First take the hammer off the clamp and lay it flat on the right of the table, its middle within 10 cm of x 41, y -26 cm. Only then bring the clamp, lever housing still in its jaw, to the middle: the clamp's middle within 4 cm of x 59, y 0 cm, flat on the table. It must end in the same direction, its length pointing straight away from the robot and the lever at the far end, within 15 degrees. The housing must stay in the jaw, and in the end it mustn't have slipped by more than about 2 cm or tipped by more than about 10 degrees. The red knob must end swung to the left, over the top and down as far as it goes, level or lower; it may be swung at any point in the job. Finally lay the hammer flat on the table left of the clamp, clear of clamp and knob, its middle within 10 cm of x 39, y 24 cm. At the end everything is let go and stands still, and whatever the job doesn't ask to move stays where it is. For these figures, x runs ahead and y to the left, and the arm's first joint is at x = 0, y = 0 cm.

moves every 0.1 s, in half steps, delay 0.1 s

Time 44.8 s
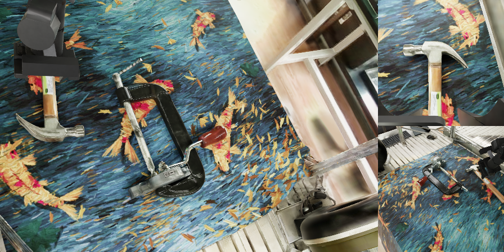C557 R489686356509592461403500477064

R519544518510500500500
R518540516510498500500
R518540516510498500478
R518540516510498500478
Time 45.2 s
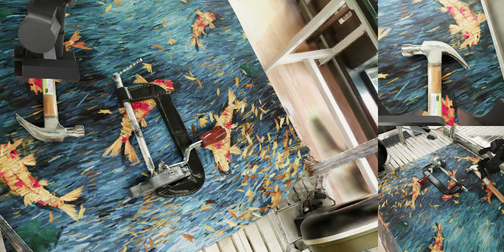C557 R489687356509592461403500477051

R516536515510500498492
R505528513508500500507
R498514507
hold
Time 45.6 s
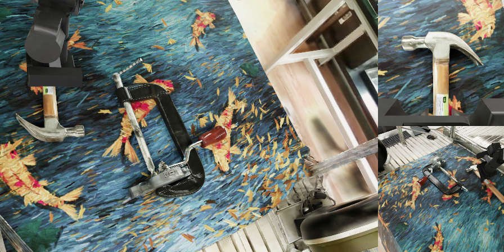C557 R491692359510593466403501476041

R498496499
R498496499
R498496499498500500460
R500496498498500500460
R500496500500500498473
